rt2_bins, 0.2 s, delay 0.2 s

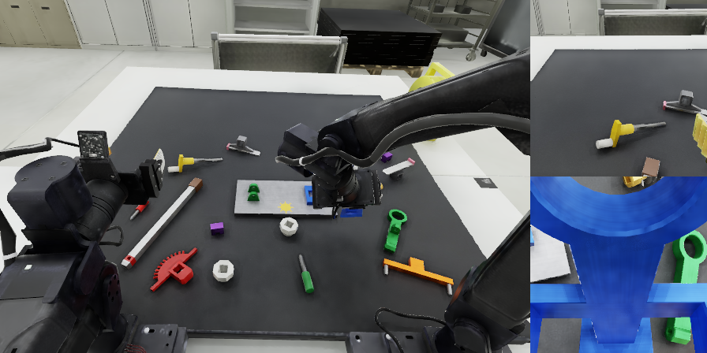R 266 -146 107, 48 -41 -77, -20 -91 36, 80. L 245 273 214, 100 -1 -4, -1 -100 1, 88. Camera -155 38 522, 76 -1 -65, 2 -100 4

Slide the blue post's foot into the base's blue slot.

0 131 130 129 132 151 145 142 128 128 128 128 128 128 0
